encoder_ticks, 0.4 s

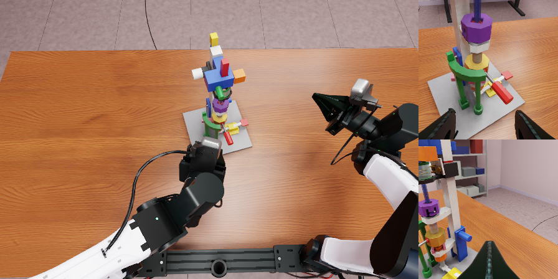R joints -24 90 42 47 -76 0, 380 -247 267, 63 77 0, 77 -63 -2, 0. L joints -57 64 37 -5 -34 -22, 257 22 222, 86 -30 -42, -30 -95 5, 46. Camera 58 35 795, 37 -1 -93, -2 -100 1
1774,3076,2527,2580,1188,2050,0,1397,2776,2473,1996,1662,1798,46

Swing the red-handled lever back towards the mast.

1774,3076,2527,2580,1188,2050,0,1408,2762,2443,2001,1660,1823,46
